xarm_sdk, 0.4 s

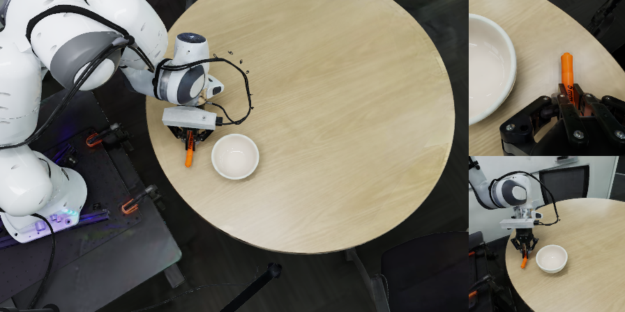R 365 -35 22, -32 -39 -86, -78 63 0, 17. Camera 249 -463 1316, 15 25 -96, 85 -52 0
arm.set_servo_cartesian([365.0, -34.7, 21.8, -180.0, -30.4, -128.8])
arm.set_gripper_position(161)

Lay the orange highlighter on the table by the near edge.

arm.set_servo_cartesian([367.5, -34.9, 19.8, -180.3, -30.5, -128.4])
arm.set_gripper_position(3)
